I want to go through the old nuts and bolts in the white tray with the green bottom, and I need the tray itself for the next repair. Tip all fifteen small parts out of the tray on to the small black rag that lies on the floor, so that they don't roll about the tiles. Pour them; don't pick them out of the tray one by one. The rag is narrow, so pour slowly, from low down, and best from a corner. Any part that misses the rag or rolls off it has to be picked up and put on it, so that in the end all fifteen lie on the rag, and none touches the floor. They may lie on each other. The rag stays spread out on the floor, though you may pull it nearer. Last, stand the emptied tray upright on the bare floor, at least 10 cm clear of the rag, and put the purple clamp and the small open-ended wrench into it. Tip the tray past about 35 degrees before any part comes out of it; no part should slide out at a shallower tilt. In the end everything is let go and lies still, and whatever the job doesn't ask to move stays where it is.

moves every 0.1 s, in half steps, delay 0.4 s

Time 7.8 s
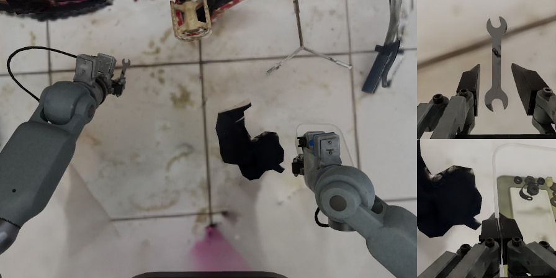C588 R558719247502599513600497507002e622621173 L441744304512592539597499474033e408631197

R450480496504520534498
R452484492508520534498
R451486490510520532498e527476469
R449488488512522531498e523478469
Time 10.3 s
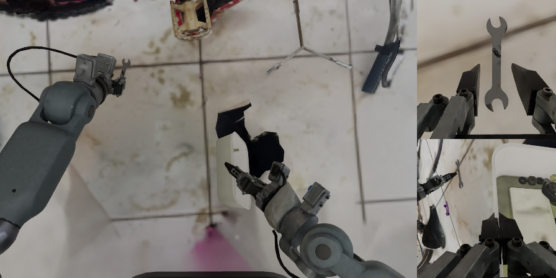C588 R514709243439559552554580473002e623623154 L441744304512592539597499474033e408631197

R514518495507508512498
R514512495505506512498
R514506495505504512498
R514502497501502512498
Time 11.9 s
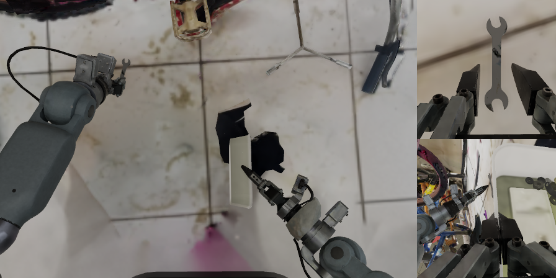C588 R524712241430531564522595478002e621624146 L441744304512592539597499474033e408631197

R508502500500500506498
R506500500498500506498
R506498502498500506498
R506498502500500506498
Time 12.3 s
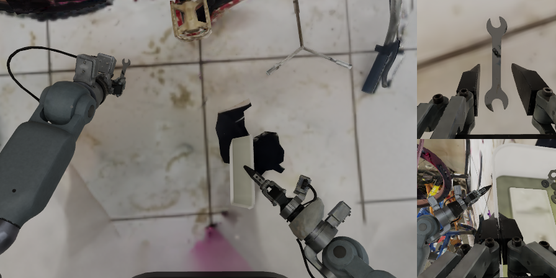C588 R526711240429528565518596478002e621624146 L441744304512592539597499474033e408631197

R506500502500500506498
R506500502500500508498
R506500504500500508498
R508502504498502506498
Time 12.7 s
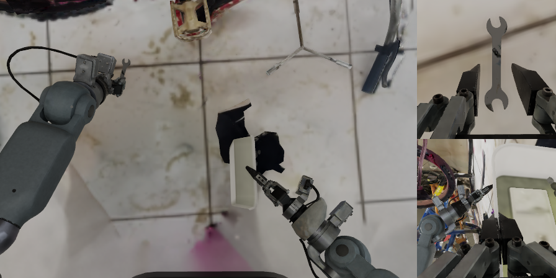C588 R527711240428525564514597478002e621624146 L441744304512592539597499474033e408631197

R506500504498502508498
R504498502500500508498
R506502500500500508498
R506502502500500508498
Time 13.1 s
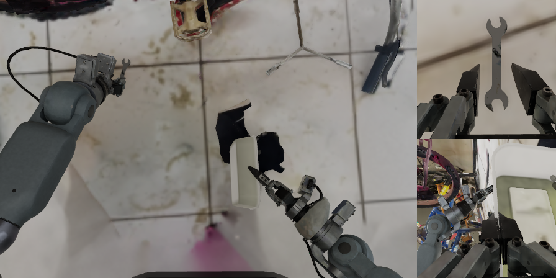C588 R529711240427522565509597478002e620625146 L441744304512592539597499474033e408631197

R506502500498500508498
R506502500498500508498
R504502500498500508498
R502502500498500508498
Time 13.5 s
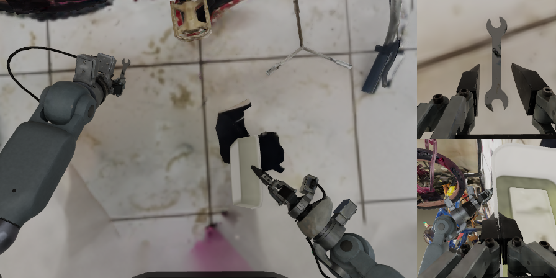C588 R530711240426517565504598478002e619626147 L441744304512592539597499474033e408631197

R504502500500500508498
R504502500500500510498
R504504500498500508498
R504506500498500508498
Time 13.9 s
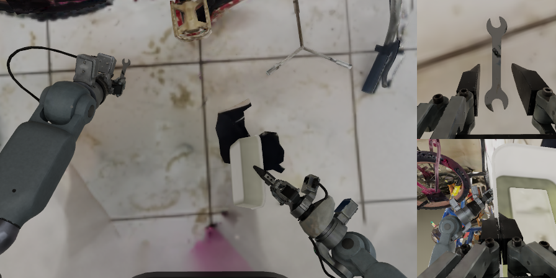C588 R531711240425513565498597478002e618627147 L441744304512592539597499474033e408631197

R504504500500500510498
R502504500500500510498
R502504500498500510498
R500500500498500506498
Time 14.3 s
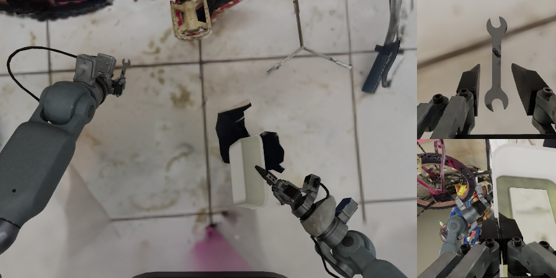C588 R532711240424508565492597478002e616629148 L441744304512592539597499474033e408631197

R496496500498500504498
R496480500
R494468498
R496476498
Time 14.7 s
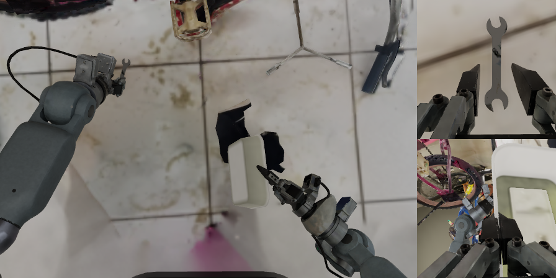C588 R533711240424504565486597478002e615631149 L441744304512592539597499474033e408631197

R496490498
hold
hold
hold
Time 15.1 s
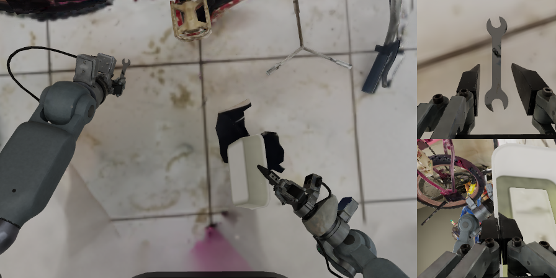C588 R532707241424503565485596478002e616629148 L441744304512592539597499474033e408631197

hold
hold
hold
hold
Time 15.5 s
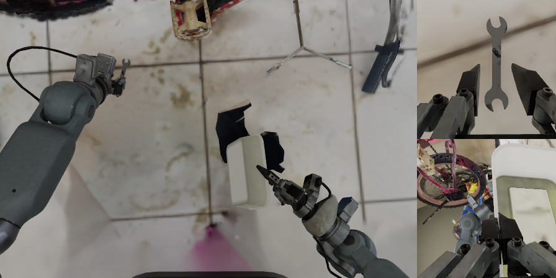C588 R532707241424503565485596478002e618628149 L441744304512592539597499474033e408631197

R488494493502490492498
R475486485503478482498
R459480482507466470498
R447476479508458464498
R441476477512452461498
R439482475516450461498
R439488477520452463498
R437494473522452465498
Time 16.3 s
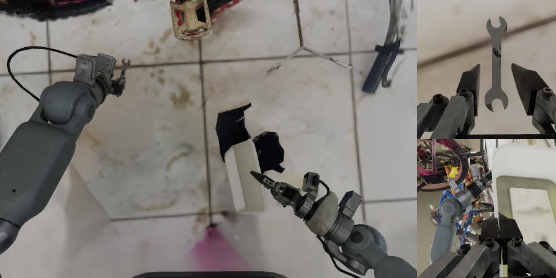C588 R526706236414519547510597479002e623622152 L441744304512592539597499474033e408631197

R439494473526452467498
R439492475529452469498
R435494475531452472498
R435498475535450474498e483504571
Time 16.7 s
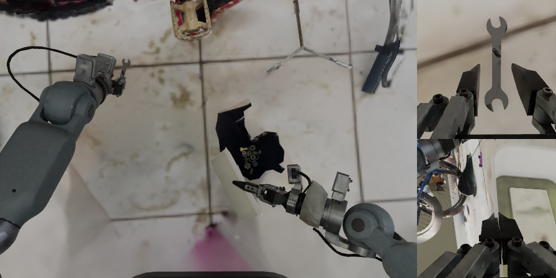C588 R514706230411542519543591501002e627617161 L441744304512592539597499474033e408631197

R437506473537450478498e480504575
R439510473539450478498
R438520469539452482498
R437520471539452488498
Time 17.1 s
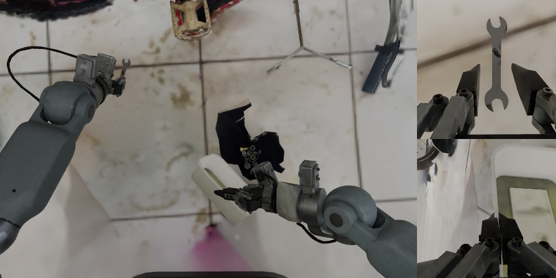C588 R503707224420560500555575537002e625618171 L441744304512592539597499474033e408631197

R440530469542450490498e459508572
R441534471544450492498e456504576
R445544471544450496498
R445548471542452500498
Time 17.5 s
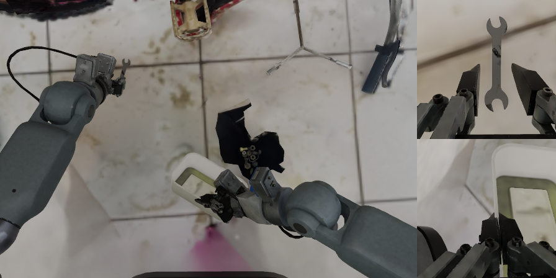C588 R491711219430571493545550574002e618621184 L441744304512592539597499474033e408631197

R446554469542454504498
R446558469542452506498
R452564470536456508498
R457566476533460512498
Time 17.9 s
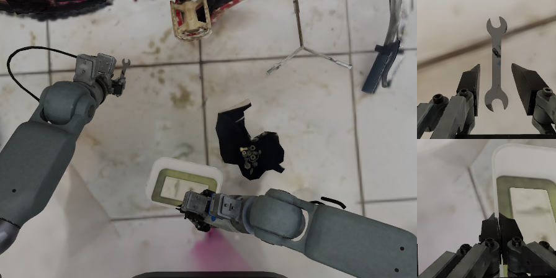C588 R479719213435576493515521597002e609624196 L441744304512592539597499474033e408631197

R471566483528466509498
R481560489524472507498
R490546496512486503498
R498542500
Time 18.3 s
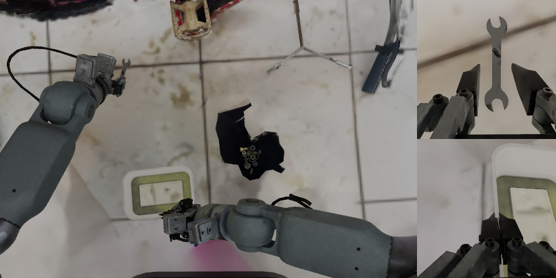C588 R468730206431572493482492598002e598628202 L441744304512592539597499474033e408631197

R498524500500500500530
R498510498500500500530
R500502498500500500524
R498500498500498500507
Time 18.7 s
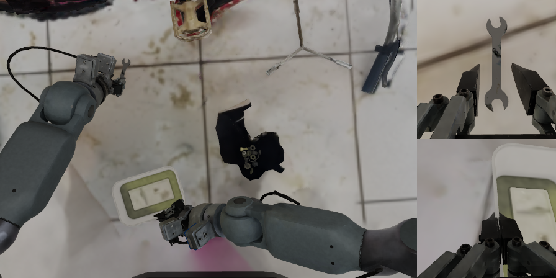C588 R465739205430571492471482594002e591631203 L441744304512592539597499474033e408631197

hold
hold
hold
hold
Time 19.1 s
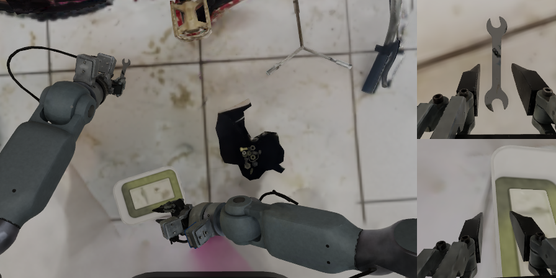C588 R465741205430571492472482594030e590632203 L441744304512592539597499474033e408631197

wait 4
R524474503
R548450506
R577434522
R588424532
R604438547500504500506
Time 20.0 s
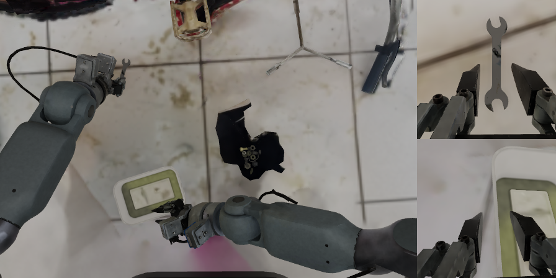C588 R466739204430570492471482594030e593630203 L441744304512592539597499474033e408631197

R611454555498508500506
R619470558494512498518
R619478564492514498515
R621484568490516498524
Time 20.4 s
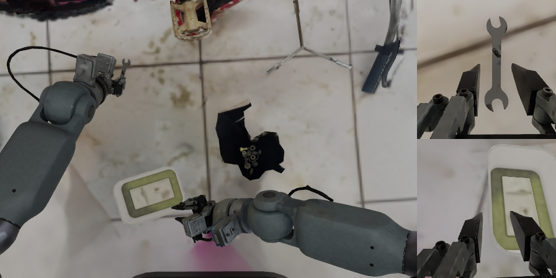C588 R485727211430571492471482594032e608619203 L441744304512592539597499474033e408631197

R624490570490516496517
R628494572490518496525
R626494572490518496517e531472470
R630500570492516496524e525480475
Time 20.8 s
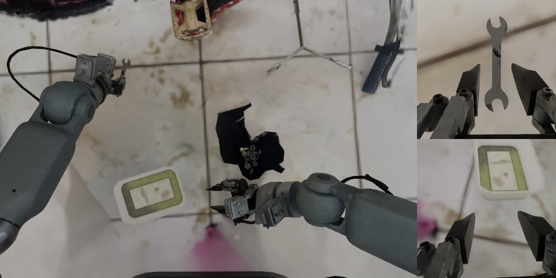C588 R509722222430571493479489597053e621608198 L441744304512592539597499474033e408631197

R628500570492516496516
R613504559494514496519
R595502557498512496512
R554502531498506498508
